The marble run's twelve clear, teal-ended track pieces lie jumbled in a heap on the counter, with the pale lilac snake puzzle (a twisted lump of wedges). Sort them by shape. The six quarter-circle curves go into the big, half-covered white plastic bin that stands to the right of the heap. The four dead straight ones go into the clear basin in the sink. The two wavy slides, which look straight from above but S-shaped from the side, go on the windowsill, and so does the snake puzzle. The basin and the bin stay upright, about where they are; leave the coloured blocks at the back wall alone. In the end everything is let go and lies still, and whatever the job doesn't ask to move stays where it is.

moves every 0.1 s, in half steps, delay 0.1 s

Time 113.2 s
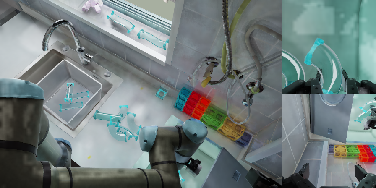C562 R585632262530587538418504556088 L529723276479593469444463426039

L497518499
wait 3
L500504500
L500506500
L500506500
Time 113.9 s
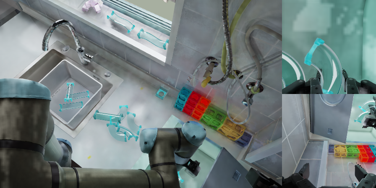C562 R585632262530587538418504556088 L529725276479593469444463426039

L499506498
L499506498
L499508498
L500506500
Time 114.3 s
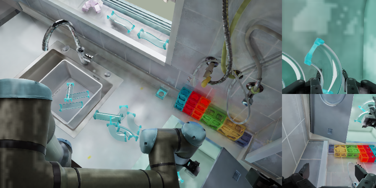C562 R585632262530587538418504556088 L529726276479593469444463426039

L500506500
L500506500
L500508500
L498508501
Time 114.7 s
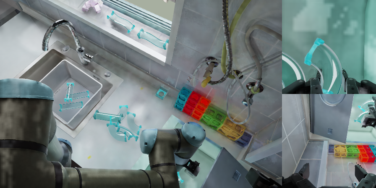C562 R585632262530587538418504556088 L529727276479593469444463426039

L498508501
L498506501
L500506500
L500506500
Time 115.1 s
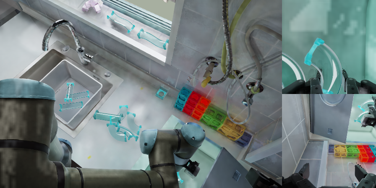C562 R585632262530587538418504556088 L529728276479593469444463426039

L500508500
L498508501
L498508501
L498506501
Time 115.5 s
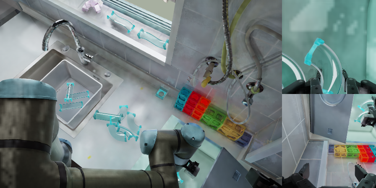C562 R585632262530587538418504556088 L529729276479593469444463426039

L498506501
L498506501
L500506500
L500508500
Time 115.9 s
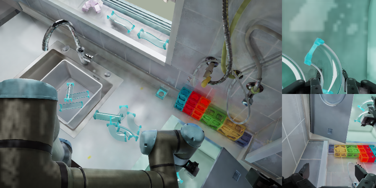C562 R585632262530587538418504556088 L529730276479593469444463426039

L500508500
L498508501
L498506501
L498506501
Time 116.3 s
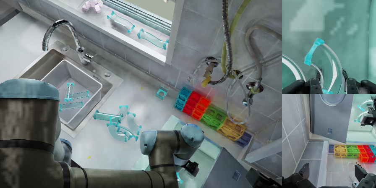C562 R585632262530587538418504556088 L529731276479593469444463426039

L500506500
L500504500500500500515
L498502501500500500515
L498500501500500500515
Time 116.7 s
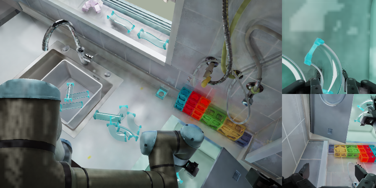C562 R585632262530587538418504556088 L529731276479593469444463426040

L498500501500500500513
hold
hold
hold
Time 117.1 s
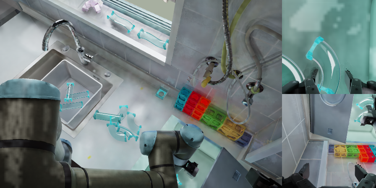C562 R585632262530587538418504556088 L528731276479593469444463426053

L502484504
L505468504
L506432512
L505408518502498499500
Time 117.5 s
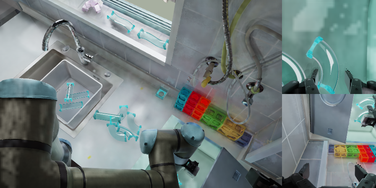C562 R585632262530587538418504556088 L529726276479593469444463426053

L495378530505494497505
L484366535510490497505
L473376540510488497505
L470396542510490497500
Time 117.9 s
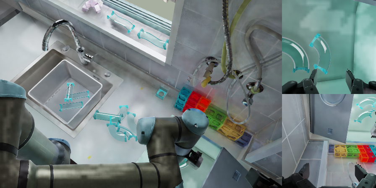C562 R585632262530587538418504556088 L526703283482594473447467422059

L455428552510490497500
L444442562512490496500
L425472577512486496500
L415490584512486496500
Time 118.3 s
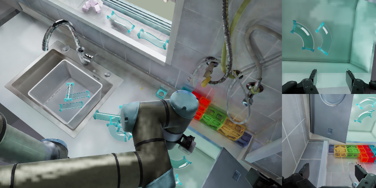C562 R585632262530587538418504556088 L517692293485596478452474416059

L398514595513484495500
L393526599517482494500
L387540605517480494500
L389546604517480494500
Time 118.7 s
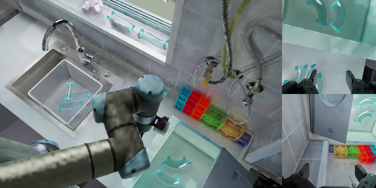C562 R585632262530587538418504556088 L497696311491599486461484409059

L390554601514482493500
L393558597514484493500
L393566595512484494500
L395572594512484494500
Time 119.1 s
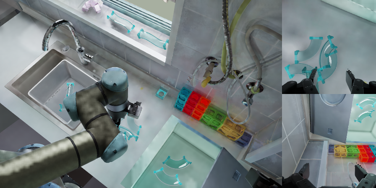C562 R585632262530587538418504556088 L477706330496600495471494404059

L402572586509488495500
L410568579506490495500
L441558552504494498500
L467552528
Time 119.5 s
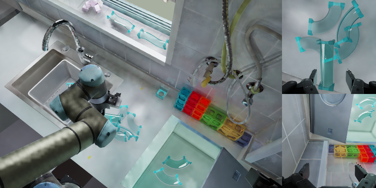C562 R585632262530587538418504556088 L461719344500600500478500402059

L493530508
L495514503
L500500500
hold
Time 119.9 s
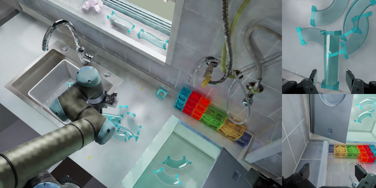C562 R585632262530587538418504556088 L460723345499600500478500402059

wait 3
L501502502
L501504502
L501506502
L500506500
L499508498
L499508498
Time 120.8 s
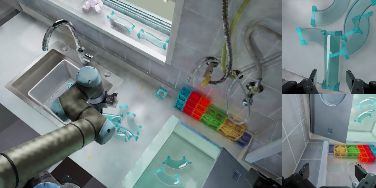C562 R585632262530587538418504556088 L460723345500600500478500402059

L499508498
L499506498
L499508498
L500508500
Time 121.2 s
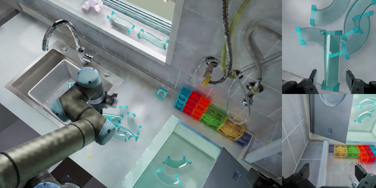C562 R585632262530587538418504556088 L460724345500600500478500402059

L500508500
L499508498
L499508498
L499508498
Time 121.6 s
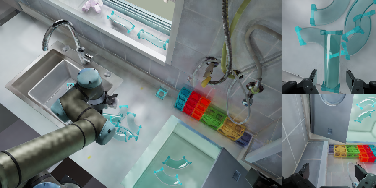C562 R585632262530587538418504556088 L460725345500600500478500402059

L500508500
L499506498
L499508498
L499506498
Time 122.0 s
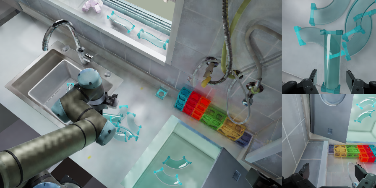C562 R585632262530587538418504556088 L460726345500600500478500402059

L500508500
L500508500
L499508498
L499508498
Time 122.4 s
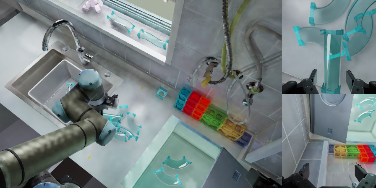C562 R585632262530587538418504556088 L460727346500600500478500402059

L499508498
L500508500
L499506498
L499506498
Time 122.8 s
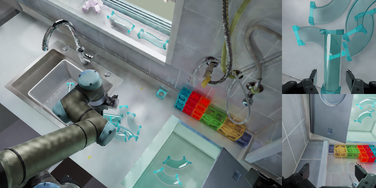C562 R585632262530587538418504556088 L460728346500600500478500402059

L499508498
L499508498
L499508498
L499508498
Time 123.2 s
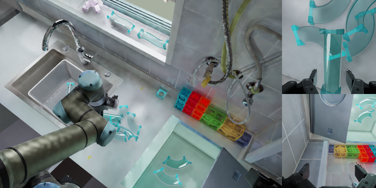C562 R585632262530587538418504556088 L460729345500600500478500402059

L500508500
L499506498
L499506498
L499508498
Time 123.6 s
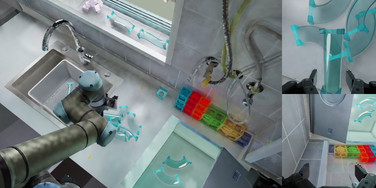C562 R585632262530587538418504556088 L460730345500600500478500402059

L500508500
L500508500
L499508498
L499508498
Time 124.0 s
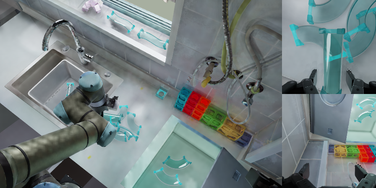C562 R585632262530587538418504556088 L460731346500600500478500402059

L499508498
L500506500
L499506498
L499506498
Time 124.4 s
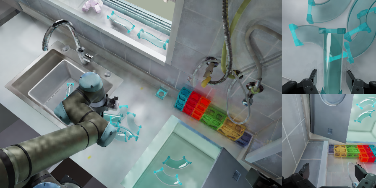C562 R585632262530587538418504556088 L460731346500600500478500402059

L499508498
L499508498
L499508498
L499508498
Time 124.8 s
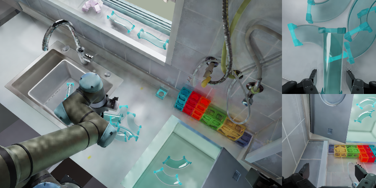C562 R585632262530587538418504556088 L460732345500600500478500402059

L500508500
L499508498
L499508498
L499508498
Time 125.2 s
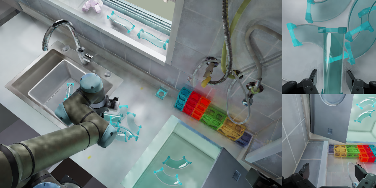C562 R585632262530587538418504556088 L460733345500600500478500402059

L500508500
L499508498
L499508498
L499508498
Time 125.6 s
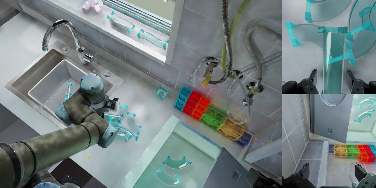C562 R585632262530587538418504556088 L460734345500600500478500402059

L500508500
L499506498
L499504498
hold
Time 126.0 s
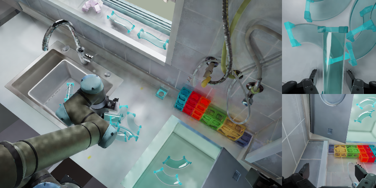C562 R585632262530587538418504556088 L460735345500600500478500402059

hold
hold
L499502498500500500460
L499500498500500500460
L500500500500500500460
